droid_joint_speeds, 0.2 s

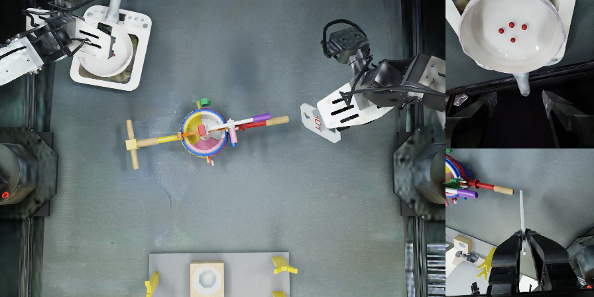R joints -28 -18 29 11 69 39, 94 -188 177, -7 22 -97, 35 -91 -23, 4. L joints 44 -15 42 31 33 -49, 287 255 125, 55 -19 -81, 33 94 0, 51. Camera 0 7 849, 7 0 -100, 0 -100 0

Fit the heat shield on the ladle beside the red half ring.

[-0.43, 1.12, -0.85, 0.39, 0.94, 0.07, 1.00, 0.09, 0.64, -0.52, -0.17, 0.23, -0.22, 0.17]
